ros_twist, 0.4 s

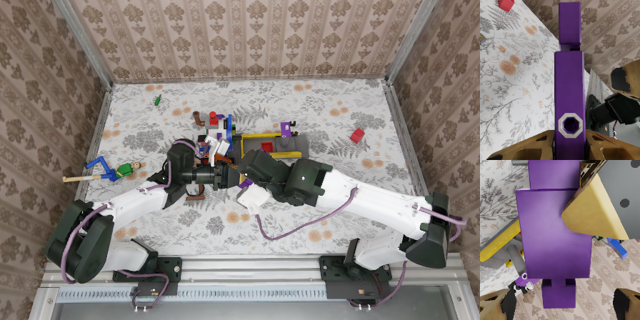R 218 -30 233, 65 23 -72, 32 78 54, 62. L 224 16 184, 9 -97 -23, -67 -23 71, 15. Camera -158 1 948, 49 3 -87, 0 -100 -3

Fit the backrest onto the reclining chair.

right_twist: {linear: {x: 0.019, y: -0.023, z: 0.036}, angular: {x: 0.52, y: 0.22, z: -0.43}}
right_gripper: {position: 0.058}
left_twist: {linear: {x: 0.017, y: -0.011, z: 0.016}, angular: {x: 0.07, y: -0.20, z: 0.00}}
left_gripper: {position: 0.000}
